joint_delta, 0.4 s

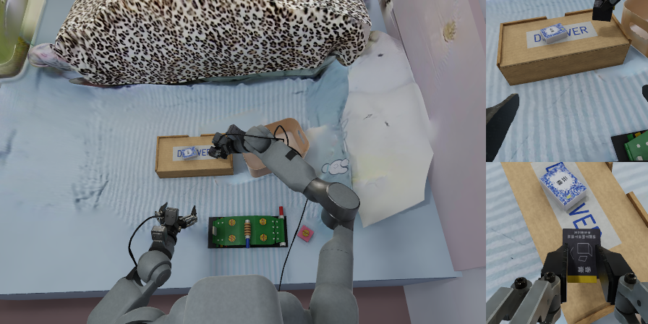R joints 7 73 -50 56 46 -36 -34, 661 89 169, 25 55 -80, 91 -42 0, 26. L joints 86 -39 -18 -137 -57 30 -37, 419 204 232, 81 -13 -58, -15 -99 1, 100. Camera 55 -22 1418, 40 -1 -91, -3 -100 -1

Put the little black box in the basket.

R485433486625714445778474 L482543531500471465475500
